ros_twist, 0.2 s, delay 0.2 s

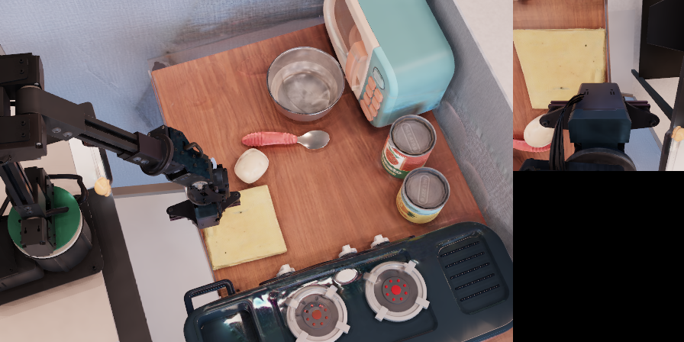R 205 -37 23, 0 0 -100, -100 9 0, 9. Camera 156 -392 996, 13 38 -92, 94 -33 0

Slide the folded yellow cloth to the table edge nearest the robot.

twist: {linear: {x: -0.008, y: 0.000, z: -0.004}, angular: {x: 0.00, y: 0.03, z: 0.00}}
gripper: {position: 0.000}
